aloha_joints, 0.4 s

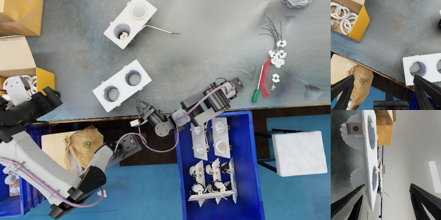R joints 92 124 48 74 77 -90, 146 91 461, 96 27 0, 0 2 100, 65. L joints 13 74 91 -79 7 10, 274 358 634, 47 -1 -88, 2 -100 2, 90. Camera -2 0 1179, 8 0 -100, -48 -88 -4
[0.225, 1.298, 1.591, -1.386, 0.114, 0.177, 1.00, 1.612, 2.158, 0.844, 1.295, 1.338, -1.571, 0.73]

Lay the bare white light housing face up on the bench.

done
